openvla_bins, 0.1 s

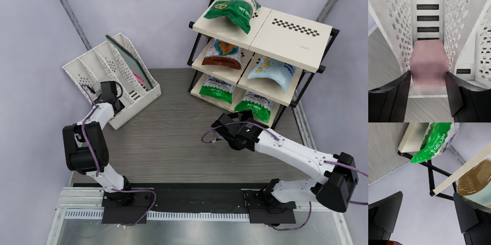R 275 2 792, 37 -30 88, -26 -94 -21, 86. L -360 -58 979, -48 -9 88, 70 -64 32, 53. Camera 914, -2 -49 -87

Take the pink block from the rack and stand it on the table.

128 128 128 128 128 128 255 128 128 128 128 128 128 36
